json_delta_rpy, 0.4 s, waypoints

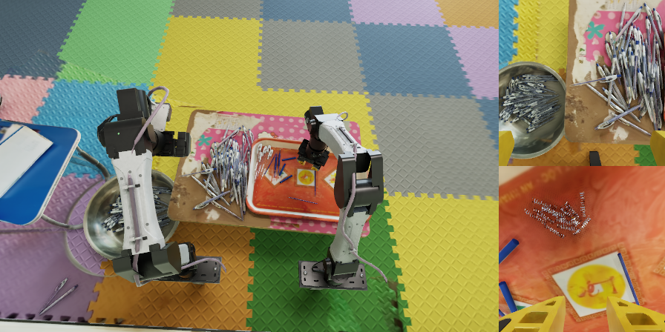R 371 -166 56, -1 2 -100, -45 -89 -1, 27. L 273 274 317, 48 -1 -88, -1 -100 1, 94. Camera -132 35 984, 46 1 -89, 4 -100 1

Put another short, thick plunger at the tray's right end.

{"right": {"position": {"x": 32.2, "y": 37.9, "z": 0.0}, "rotation": {"roll": -0.6, "pitch": -0.1, "yaw": -27.0}}, "left": {"position": {"x": 0.1, "y": 0.0, "z": 0.2}}}
